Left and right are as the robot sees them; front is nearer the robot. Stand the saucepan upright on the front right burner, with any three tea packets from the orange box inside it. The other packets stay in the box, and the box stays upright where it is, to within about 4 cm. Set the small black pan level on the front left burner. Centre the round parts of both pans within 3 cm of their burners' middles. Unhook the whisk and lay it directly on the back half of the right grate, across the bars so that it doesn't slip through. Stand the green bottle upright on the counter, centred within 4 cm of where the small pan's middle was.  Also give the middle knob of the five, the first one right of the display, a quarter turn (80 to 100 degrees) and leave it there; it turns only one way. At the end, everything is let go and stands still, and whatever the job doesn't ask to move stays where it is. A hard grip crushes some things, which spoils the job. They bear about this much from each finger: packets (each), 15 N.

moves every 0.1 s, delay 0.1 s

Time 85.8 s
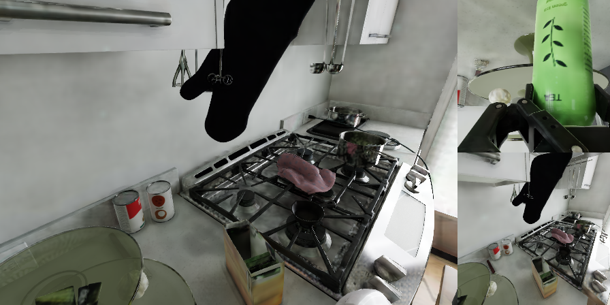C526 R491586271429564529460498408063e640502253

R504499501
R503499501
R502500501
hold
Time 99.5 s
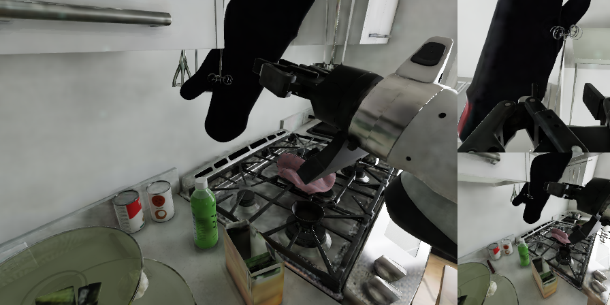C526 R516509350446478581418493444047e617553222

R462497529498498500479
R463496529498498500489
R464496528498498500492
R469495523498497500500
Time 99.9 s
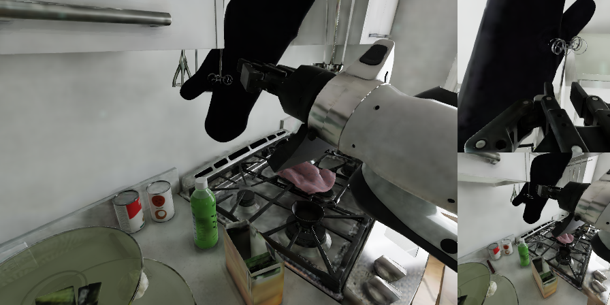C526 R507510360446478582418493444023e605551229

R472494519498497500500
R476494515498498500500
R479494512498498500500
R481494510498498500500
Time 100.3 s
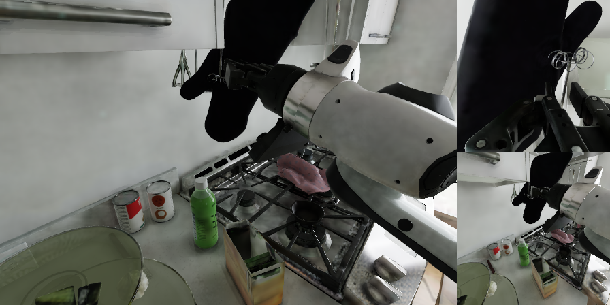C526 R502510366446478581418493443023e598550234

R484495508
R485495508
R486495507
R486494507
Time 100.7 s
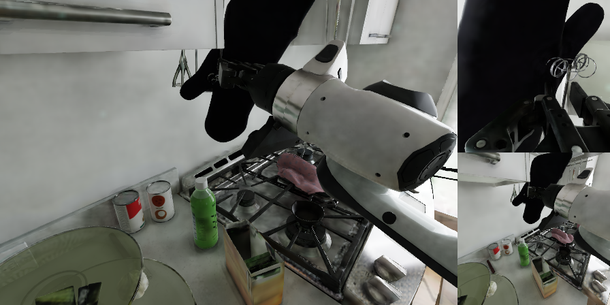C526 R499510369446479581418493443023e595549237

R487494507
R489494505
R490494503
R492494501
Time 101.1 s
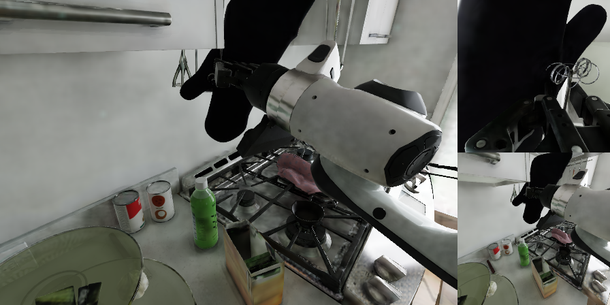C526 R498510370446479581418493443023e594549239

R492494499
R493494499
R493494500
R495495500
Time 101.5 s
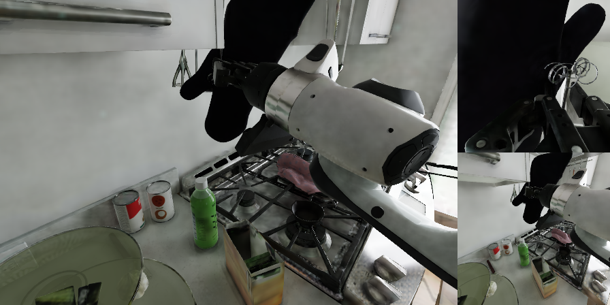C526 R497509370445479581418493443023e594548239

R496497501
R498499501
hold
hold
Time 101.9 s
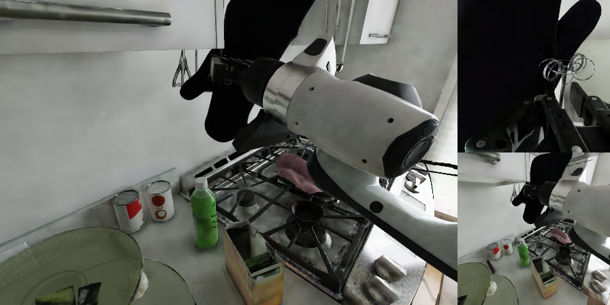C526 R496508370444480581419491442023e594546240

hold
hold
hold
hold
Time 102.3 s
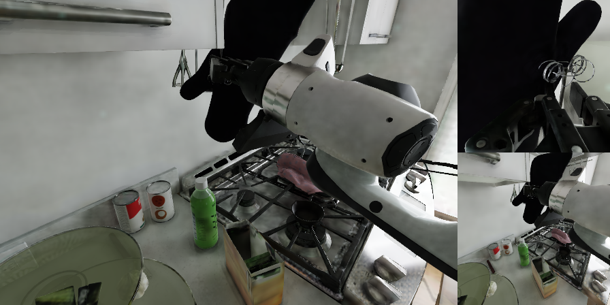C526 R496508371444480581419492442023e594546240

hold
R501500500500500501477
R501500500500500501477
R501500500500500501481
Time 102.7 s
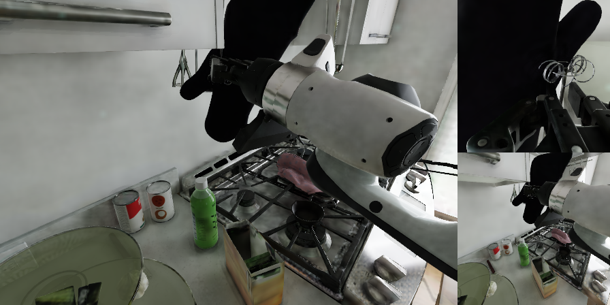C526 R496508371444480581419492442009e594546240

R501500500500500501491
R501500500500500501493
R501500500500500501494
R501500500500500501494
hold
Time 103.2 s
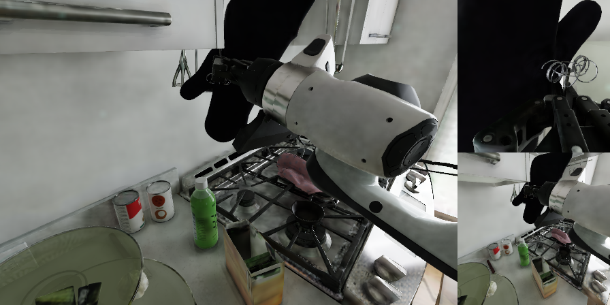C526 R496508371444480581419492442006e594546240

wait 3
R507497499500500497494
R514495499499500494494
R520491497497500491494
R525490495495499489494
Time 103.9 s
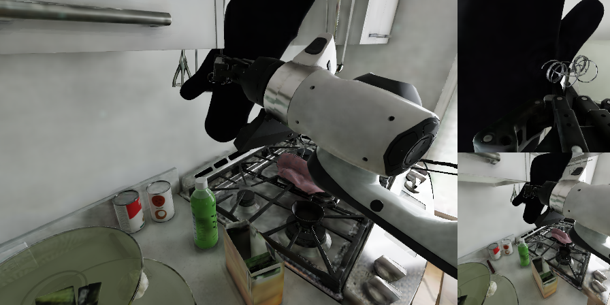C526 R497507371445480581419493442006e595544240

R525490493492498489494
R524493494489498490494
R522493496489499492494
R521492498489499493494
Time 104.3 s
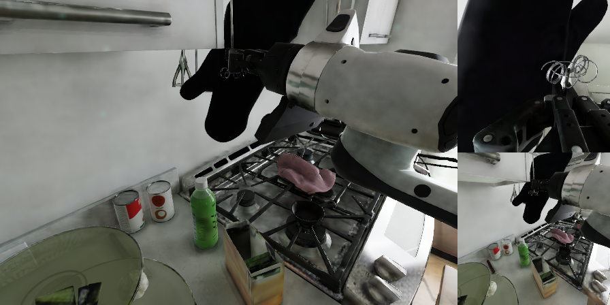C526 R502505368442488581419496442006e604534238

R518492500492500495493
R515492500494500495494
R514501495496500494494
R514509489498500493494
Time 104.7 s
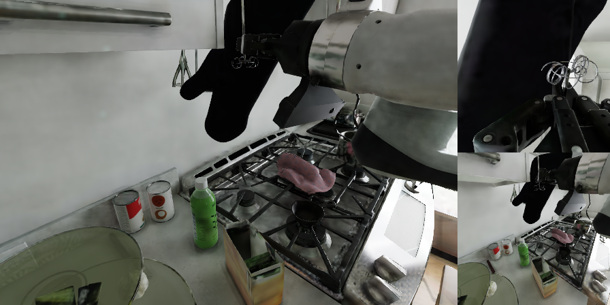C526 R508501366442494581419493442006e616524238

R512511489499500493494
R513512489500500494494
R513511491501501494494
R514510492502501495494
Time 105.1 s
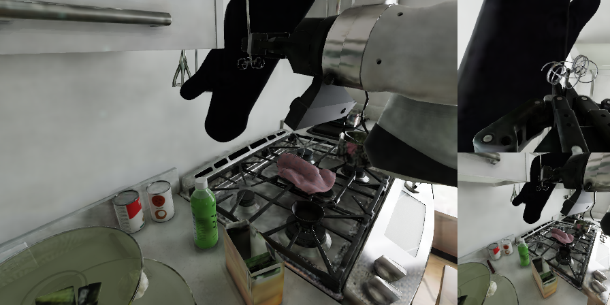C526 R510502363441495580420494440006e620522236

R514509492502502495494
R514508491502502495494
R514507491503502495494
R514507491503502496494
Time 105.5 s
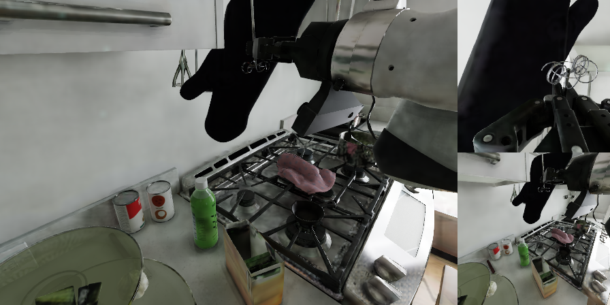C526 R511503361441495580420495440006e622523234

R513506493502502496494
R511506495502502496494
R509505497501501496494
R508505498501501496494
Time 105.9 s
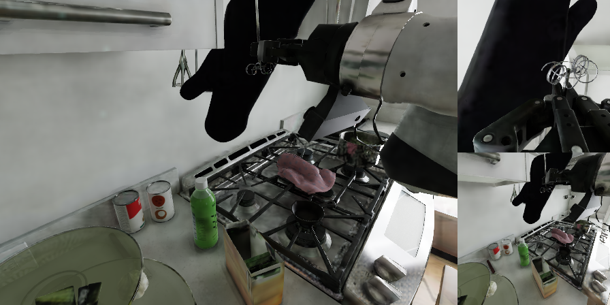C526 R513503359441494580420496441006e624525232

R507505499501501496494
R506505499501501496494
R505504499501501497494
R503503499
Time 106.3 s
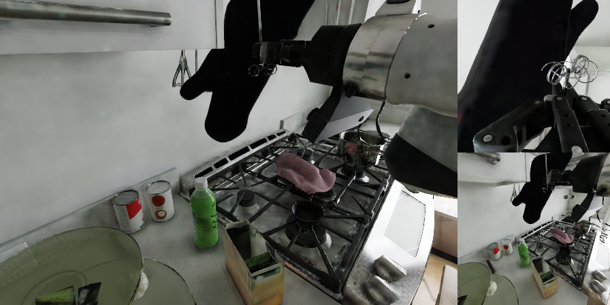C526 R514504359441495580419498441006e625525232

R502502500
hold
hold
hold
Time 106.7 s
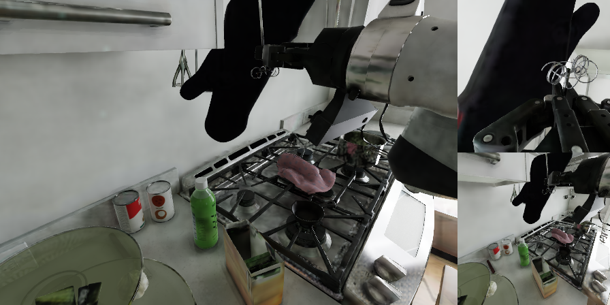C526 R515505358441495581419499441006e626525231

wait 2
R513505496499503500494
R526510492498507500494
R532513489497508500494
R538516484497509500494
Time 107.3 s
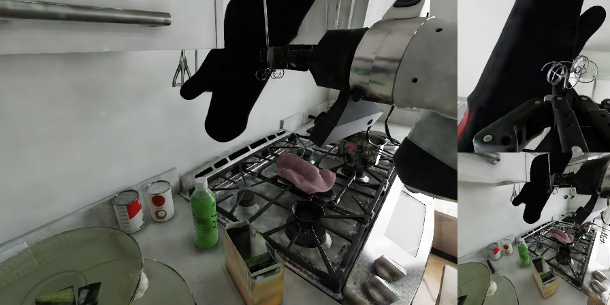C526 R519506358445497583417499445006e628527230

R542517483497510501494
R546519484497510501494
R536515488498508502494
R537516492497508502494
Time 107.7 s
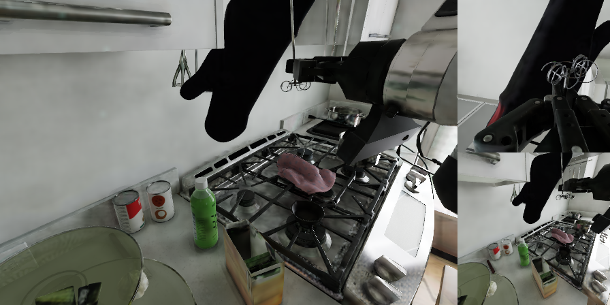C526 R530511354453500588412499453006e640532224

R539518496495509502494
R543520498494510502494
R534517497495507502494
R533519502494506501494
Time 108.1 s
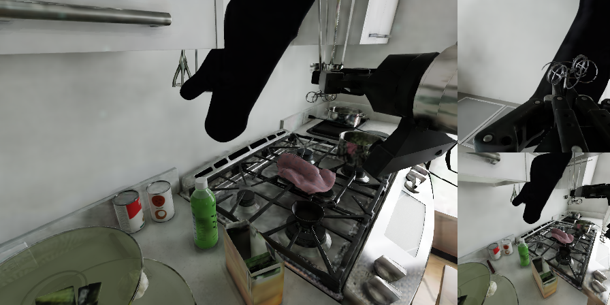C526 R541515353462504593407498463006e649537221

R534521509493506500494
R537524514491506499494
R527520511492504499494
R524520515491502498494
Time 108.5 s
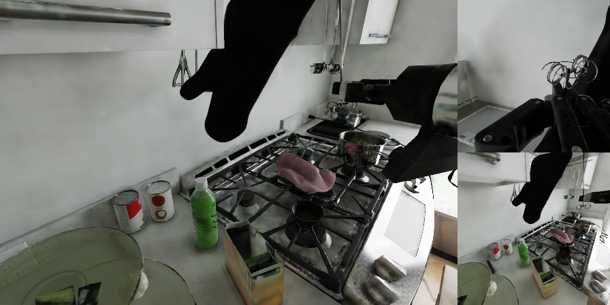C526 R553521356470509595405495470006e656538220

R523521520491502497494
R524524526489502496494
R516522522490501497494
R514523524489500497494
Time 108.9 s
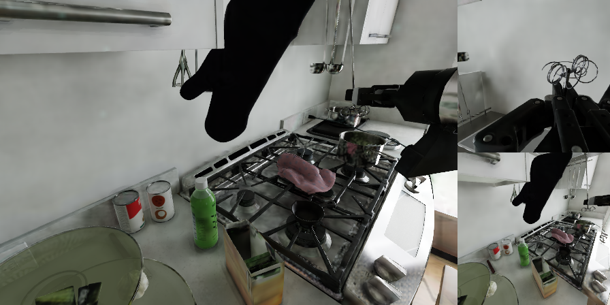C526 R562525362475516595403496475006e659537222

R513525526488500496494
R516527530486500496494
R510523524488499497494
R510523526488499497494
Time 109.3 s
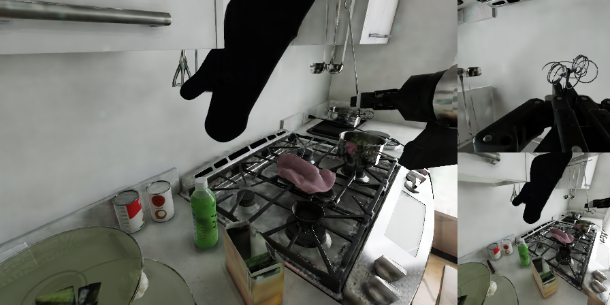C526 R570531370479526594402496479006e660531224

R511524527488499497494
R514525531487500496494
R510521526489499497494e499468524
R509521529489499497494e497466527
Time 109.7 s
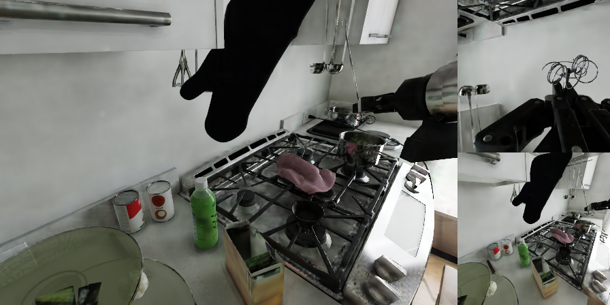C526 R577537378481536591402497481006e660525229

R510522532489499496494
R512523536489499496494
R507518530491499497494
R505517534491499497494
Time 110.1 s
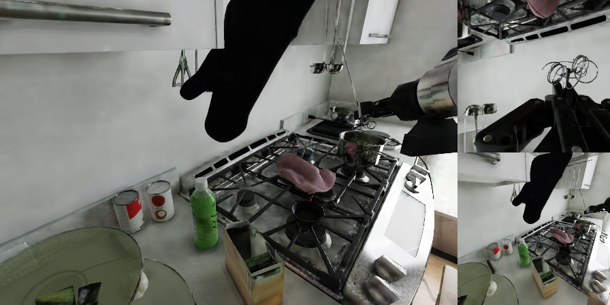C526 R583544385484546587402497483006e660517235

R504515537491499497494
R506516543490499496494
R503512538492498497494
R501514541492498497494
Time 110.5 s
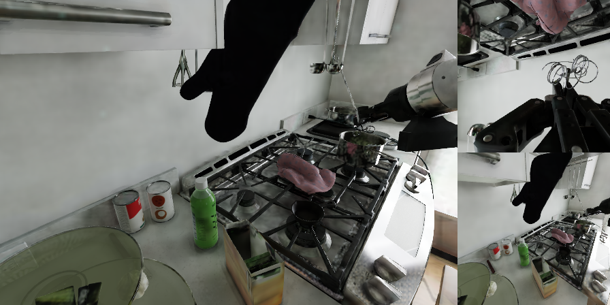C526 R588550393486555583401499484006e659510243

R501516544492498497494
R502518548491498497494
R499514542493498498494
R498515544493497498494
